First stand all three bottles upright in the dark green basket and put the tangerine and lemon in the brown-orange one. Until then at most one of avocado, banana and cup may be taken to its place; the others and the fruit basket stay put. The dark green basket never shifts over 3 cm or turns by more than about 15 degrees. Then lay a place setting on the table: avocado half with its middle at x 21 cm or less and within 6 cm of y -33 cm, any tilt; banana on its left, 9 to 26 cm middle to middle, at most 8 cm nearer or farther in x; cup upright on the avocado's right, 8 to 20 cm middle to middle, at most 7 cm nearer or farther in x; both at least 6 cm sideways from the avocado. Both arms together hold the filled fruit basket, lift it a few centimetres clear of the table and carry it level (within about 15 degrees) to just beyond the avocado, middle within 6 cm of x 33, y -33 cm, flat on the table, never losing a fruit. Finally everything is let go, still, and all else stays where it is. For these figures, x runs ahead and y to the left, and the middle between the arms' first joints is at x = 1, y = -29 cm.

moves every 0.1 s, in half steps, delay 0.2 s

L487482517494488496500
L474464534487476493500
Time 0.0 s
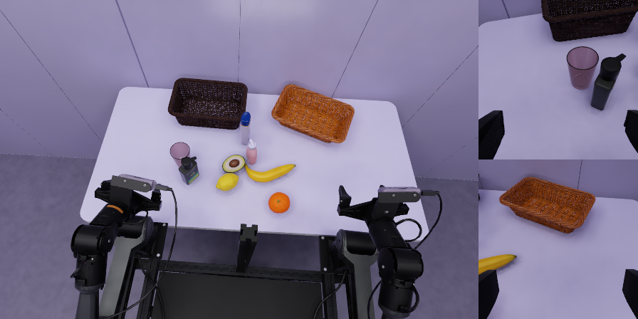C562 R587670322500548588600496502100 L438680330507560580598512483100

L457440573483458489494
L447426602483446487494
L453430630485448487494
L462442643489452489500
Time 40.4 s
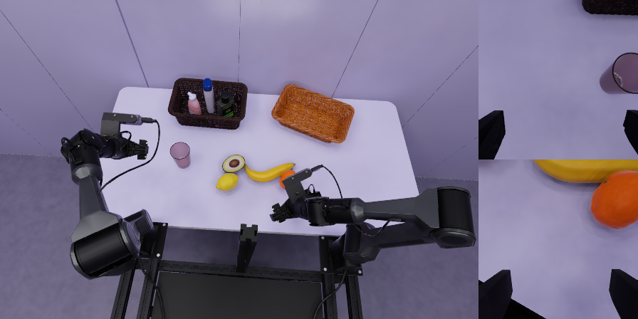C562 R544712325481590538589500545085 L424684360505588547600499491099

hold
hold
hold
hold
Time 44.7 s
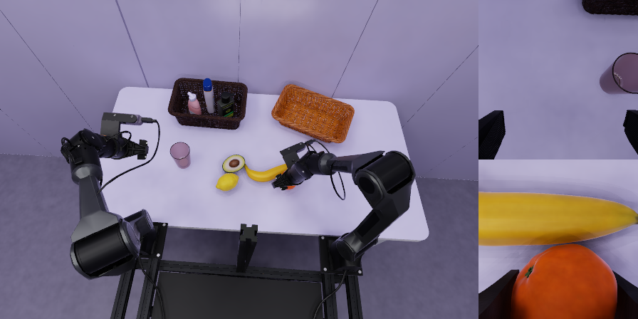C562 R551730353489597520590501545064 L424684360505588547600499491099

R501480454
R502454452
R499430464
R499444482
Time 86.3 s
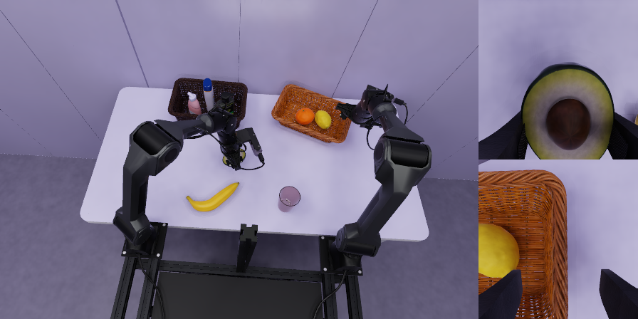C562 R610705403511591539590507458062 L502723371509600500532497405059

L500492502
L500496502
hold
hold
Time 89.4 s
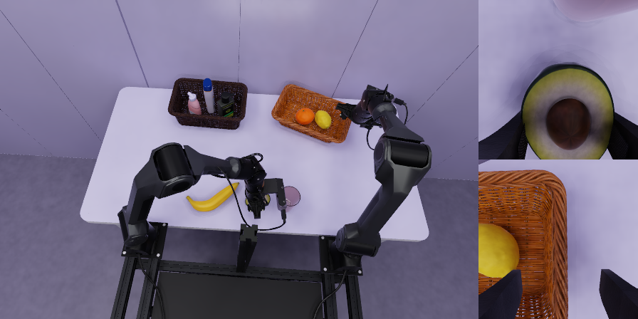C562 R610705403511591539590507458062 L523731334509600500506500400062

hold
hold
hold
hold
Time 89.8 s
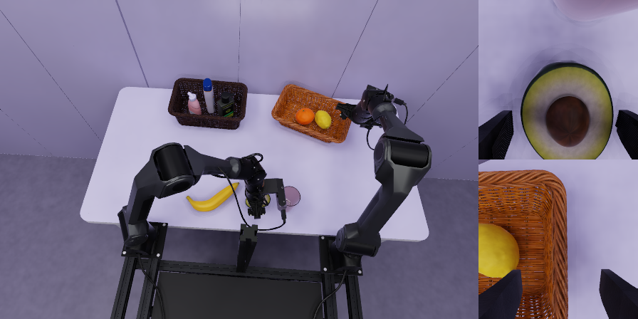C562 R610705403511591539590507458062 L523731334509600500506500400086

L500474506500498498500
L503448510
L509420545499484488500
L518402579500472478500
L523414621502454468494
L529430644505446462494
L532452658509440459492
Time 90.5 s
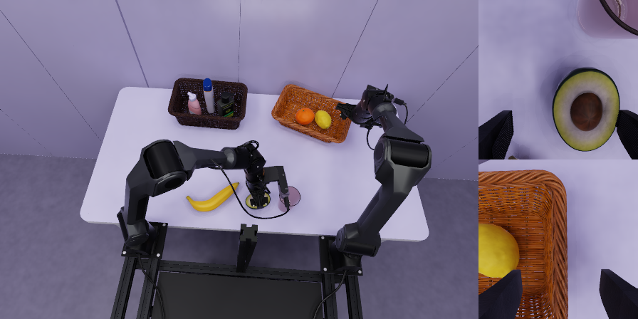C562 R610705402511591539590507458062 L525720341515599501515499401085

L538464666513438457495
L538478668517436457493
L536484668519436458495
L534484668523436460493
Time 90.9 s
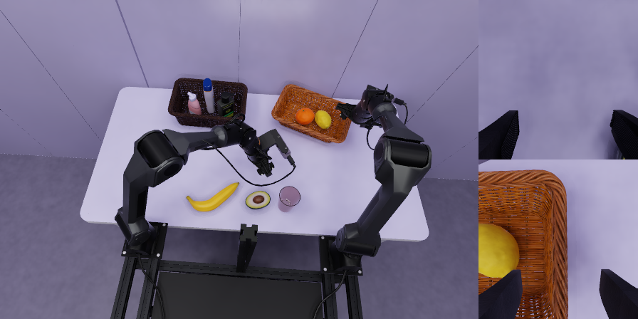C562 R610705402511591539590507458062 L530713367534593515546498411076

L534482668525438462495
L529482648526446470495
L524484629526452474500
L518482609523460480500
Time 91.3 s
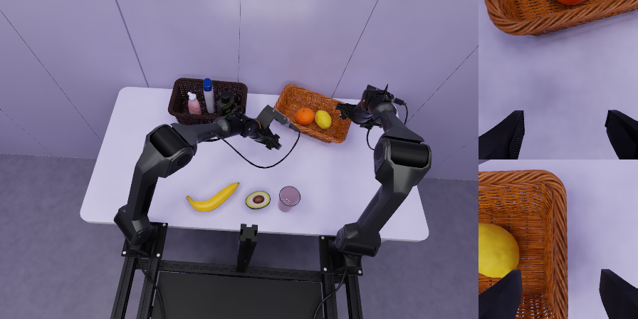C562 R610705402511591539590507458062 L535713394542582539574495432068

L517482597521466482500
L514482579519472485500
L511482565517478487500
L507486542511486491500
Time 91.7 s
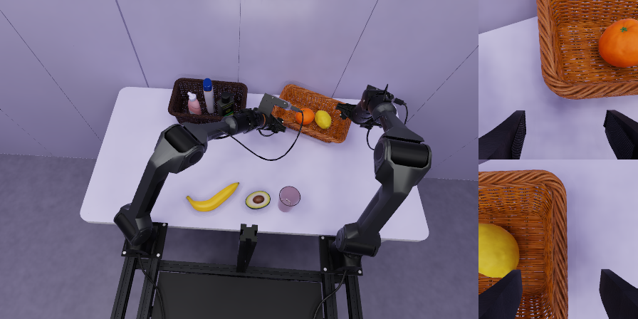C562 R610705402511591539590507458062 L538713411538573557587494451066

L502488524506492496500
L499488512
L497488510
L497490508
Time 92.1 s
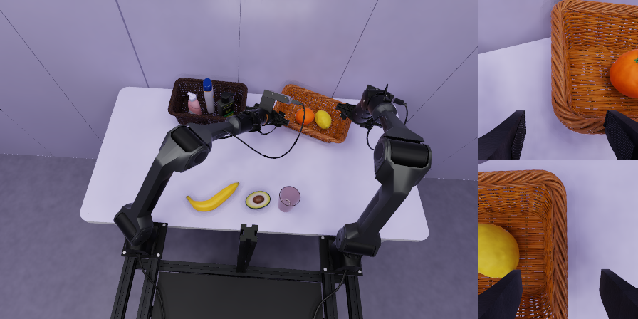C562 R610705402511591539590507458062 L540713417536568564590492457066

L497490508
L496492506
L498494504
hold
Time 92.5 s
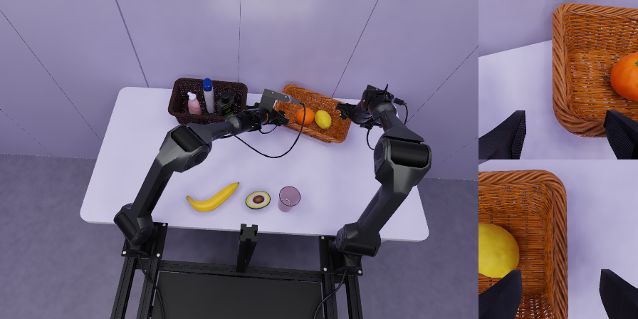C562 R610705402511591539590507458062 L540712418536568564590493457066

hold
hold
hold
R505520516 L510508521502502500500
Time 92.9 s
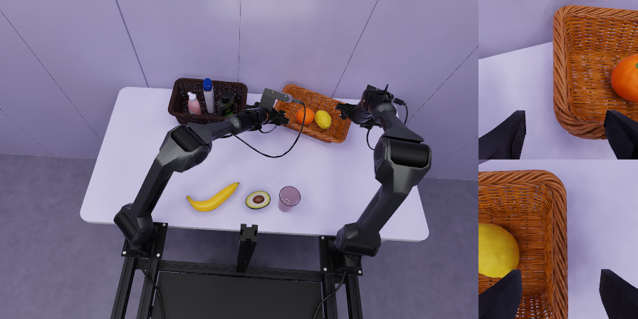C562 R610705402511591539590507458062 L539711418536567565590493457066

R508540529 L517518543
R513566543 L527536564
R516580553 L530554574
R516570549 L527554560498500504500
R513556541 L519546545
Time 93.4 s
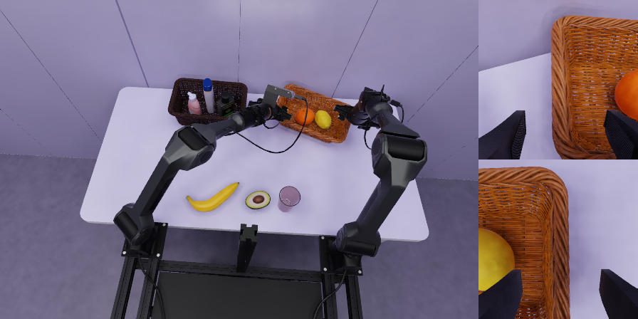C562 R611713406511592537590506458062 L544714426537566566590493456066

R508530527504498500482 L510530523498500502478
R505514520504498500482 L505516510498500500478
R505502514504498500460 L504506502500500498460
R503498512504498500460 L504502500500500498460
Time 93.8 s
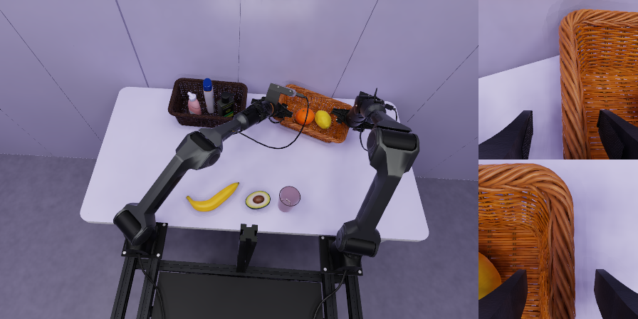C562 R613723410511592537590506457049 L546722434535567565590495457050

R501498510504498500470 L502500500500500498469
R505498508502500500482 L498502502500500500481
R505498508502500500482 L498502502500500502481
R504498506502500500482 L498502502500500502481
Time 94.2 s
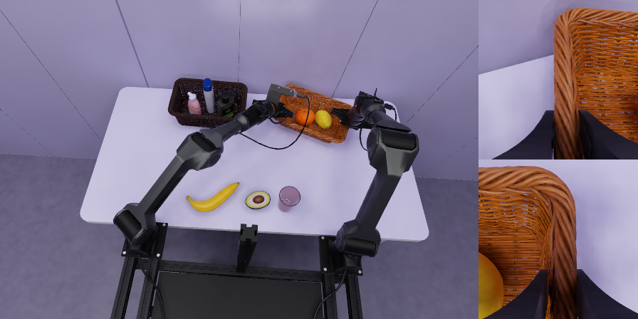C562 R612723411510592537590507458020 L547722433536567565590493457020

R504490504 L498492500
R502480502 L498482498
R502460502 L498462498
R502440502 L498442500
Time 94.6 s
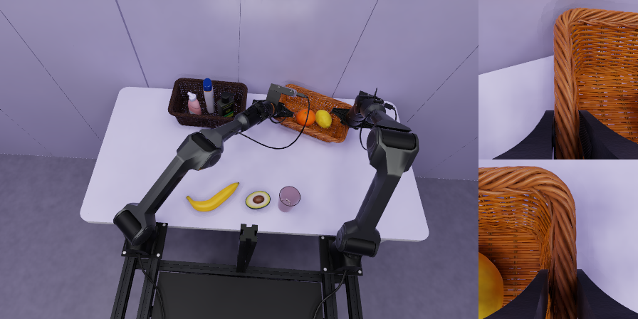C562 R612723412510592538591507458020 L547722433536567565590492458020

R502428504 L498430500
R502426502 L498426500
R502446502 L498446500
R502466500 L498466498
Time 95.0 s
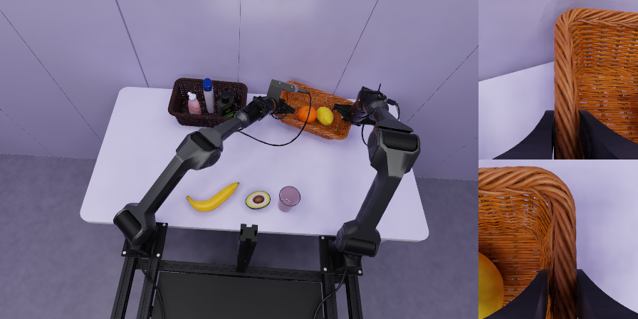C562 R613717412510592537591507459020 L547716433536568564590492458020

R502478500 L500480498
R502482502 L500484498
R502482502 L498484500
R502482502 L498484500
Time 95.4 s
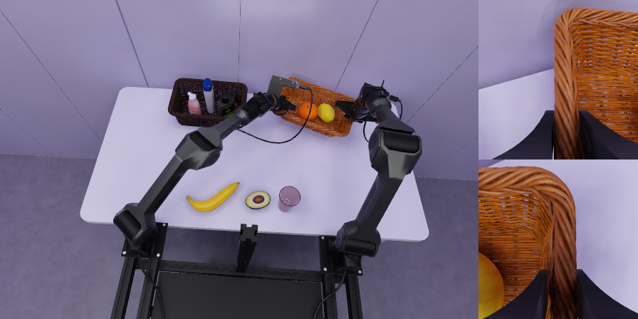C562 R613713412510592537591507458020 L547712433536568564590492458020

R502484502 L498486500
R502488502 L498488500
R502494502 L498494500
hold
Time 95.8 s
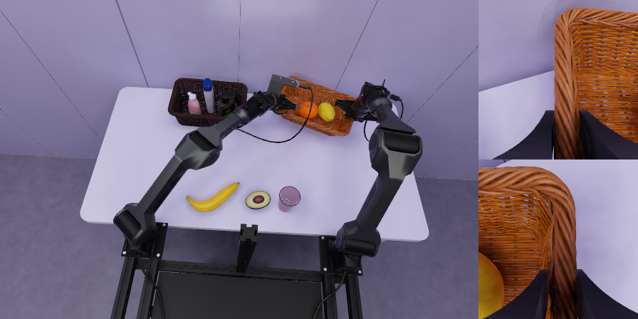C562 R612712412510592537591507458020 L547711433536568564590492458020

hold
hold
R495500486502498498490 L489504481500500504506
R488500469502498496490 L477508462496500506500
R476504448504496496490 L465510436492498507500
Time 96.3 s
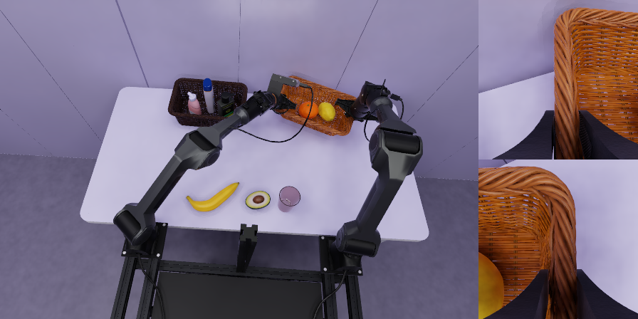C562 R612711412510592538591507458020 L547710433536568564590492458020

R471506436504494496490 L458512419490496507500
R469506430504492496490 L453514409488494507500
R467504430504490496490 L451512405488494507500
R467504430502490496490 L449512406486492507500
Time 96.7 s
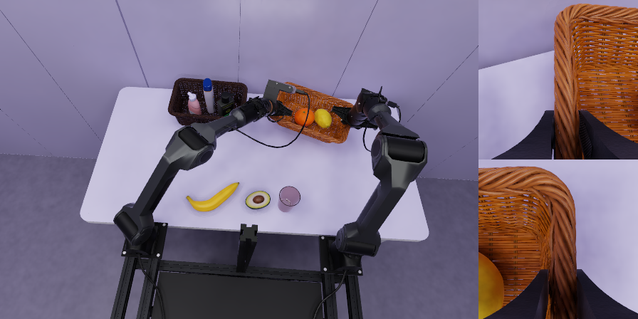C562 R607711402509592538591508460020 L541710423532571562591494460020

R465506430502490496490 L449514406486492505500
R463508431502490496490 L447514406484492505500
R461510429502490496490 L445516406484492505500
R459510431502490496490 L443516406484490505500
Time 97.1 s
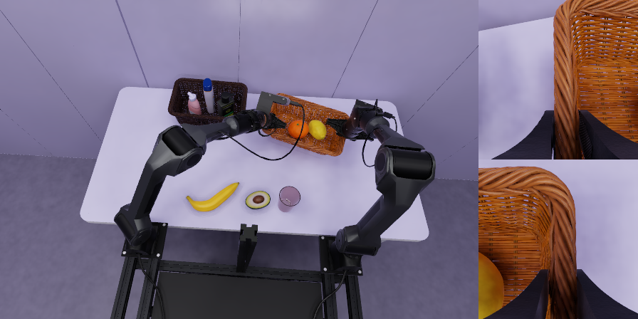C562 R600711390507592539593508464019 L533710407528576558593494463020

R457510433500488496490 L439516404484490505500
R451512435500488498490 L435516407484488507500
R447512436498488498490 L431516407484486507500
R442514444498486498490 L423518413484484507500
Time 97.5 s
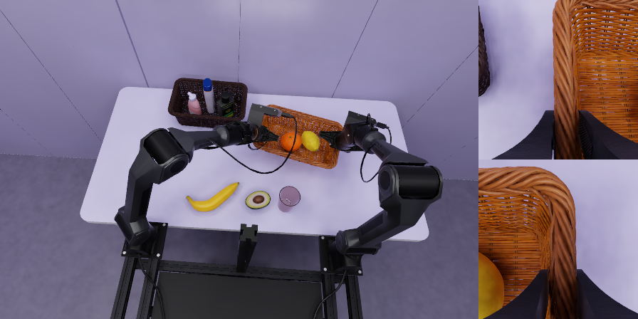C562 R592710379506591541595507469019 L524710392525581553594493467020

R436514451498486496490 L418518416482484507500
R424512472498484496490 L407518435486482505500
R417512490496482496490 L400518449488480505500
R416524508496482496490 L399532467492478503500
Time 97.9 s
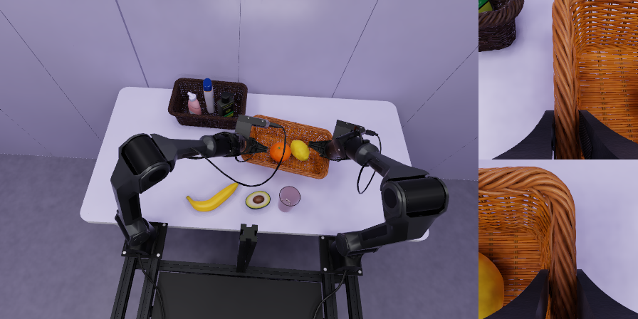C562 R581710371503590543597508477019 L512709379519585549596494474020

R417538520494484496490 L402544481494478502500
R439558517494488496490 L425564489496482500500
R463574509494492496490 L447578492496486500500
R486570499494496496490 L471572492494492500500
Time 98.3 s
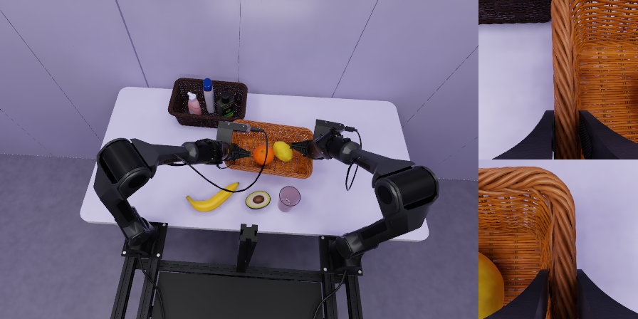C562 R566712374499590544599508487019 L498712374514586549598494483020

R501564490494500494490 L485564489494494500500
R509546483492500495490 L491548487492496501500
R511532481492500495490 L493536484492496499500
R511524481491500493490 L495530484492496499500
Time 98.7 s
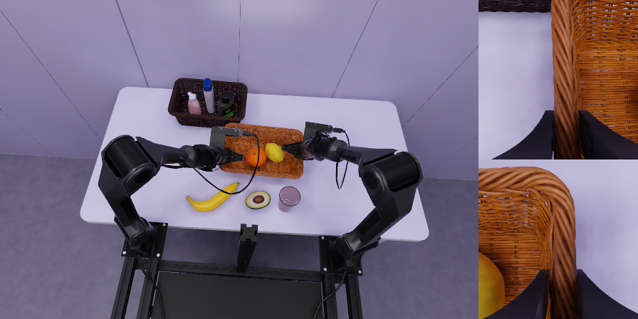C562 R562720377496589545599509490019 L493719375512585551599495486020

R513524481491502493490 L495528484492496499500
R512524479489502493490 L495526484492496499500
R512524479490500495490 L495526484490496501500
R513520481492502495490 L495522486492496501500
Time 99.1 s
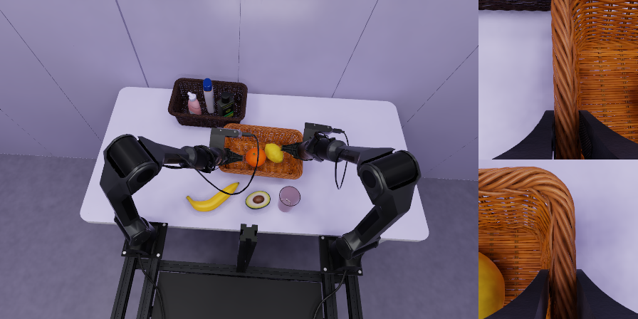C562 R562721377496589546599509490019 L493720375512585551599494486020

R511514483494502494490 L495516490
R511514485494502496490 L495514490
R511512487494500494490 L495514490
R509512487494500494490 L495512492
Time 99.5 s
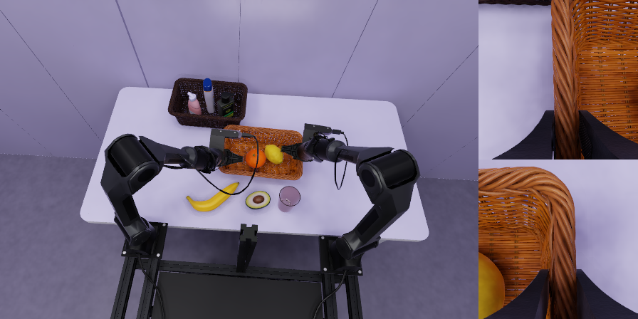C562 R562721377497589545599509490019 L493721375512586550599494486020

R509510489496500496490 L495512492
R509510489496500496490 L495514492
R509510489496500496538 L495512492496498500536
R507508491496500496538 L495512492496498500536
R500500500500500500529 L500504498498498498523
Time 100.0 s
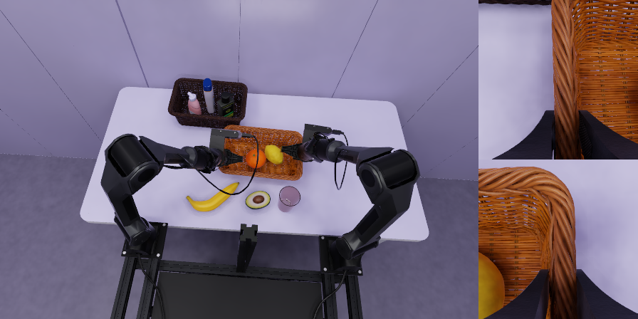C562 R562722376498590544599508490023 L492722374512586550599495486026

R483486515507498508509 L508490505502498496505
R477484520509498509500 L511486507502498494500
R479484520509498509500 L511486507504498494500
R481484517509500507500 L509488507
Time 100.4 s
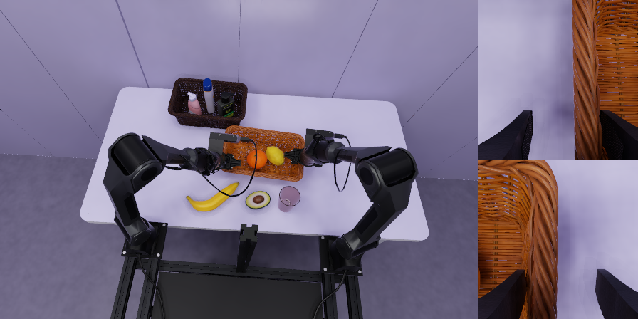C562 R566725372503592538599501489056 L491725373509588547599497487055

R485460509506500506500 L506466502
R490438499504502504500 L504446494
R497414486 L499418484
R500404474 L492402475
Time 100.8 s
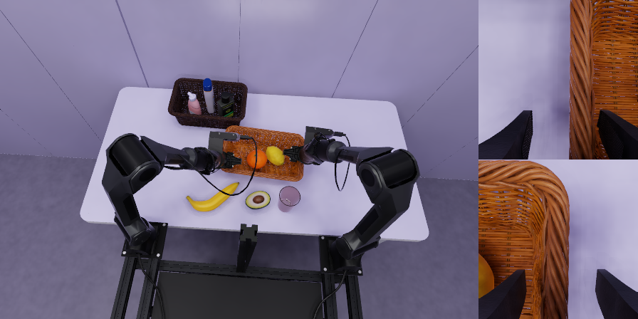C562 R564722374500591542599505489056 L492722373511587548599494488055

R500412474 L490408473
R498426476 L490422473
R499458482 L491456483
R499482488 L493482488
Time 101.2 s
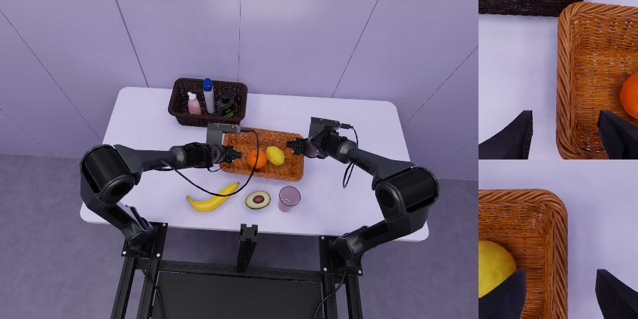C562 R564707372500590543599506488056 L492707370512586549599493488055

R499496492 L496496494
R498498496 L500498496
R498498496 L498498496
R498498496
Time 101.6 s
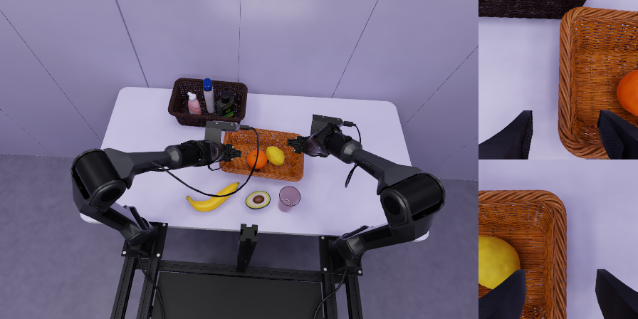C562 R564703371500591542599506488056 L491703369511587549599494488055

hold
hold
hold
hold
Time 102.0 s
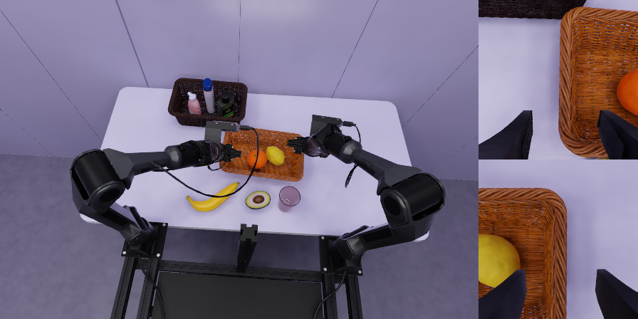C562 R564703370500591541599505488056 L490703369511587549599494488055

hold
hold
hold
hold
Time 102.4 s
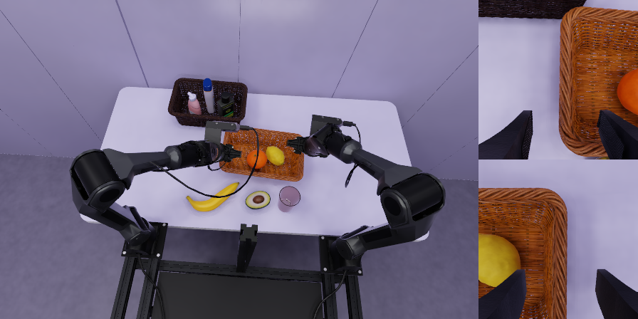C562 R564703370500591541599505488056 L490703369511587549599495488055

hold
hold
hold
hold
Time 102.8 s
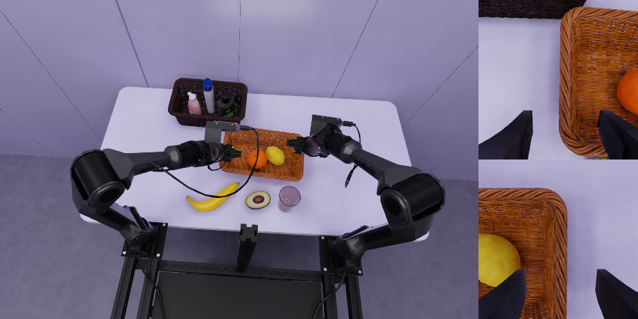C562 R564703370500591541599505488056 L490703369511587549599495488055

hold
hold
hold
hold
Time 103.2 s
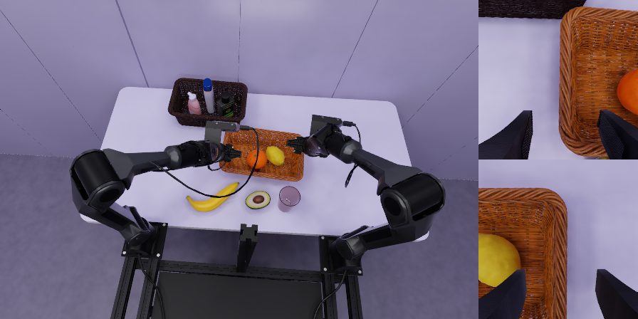C562 R564703370500591541599505488056 L490703369511587549599495488055

done
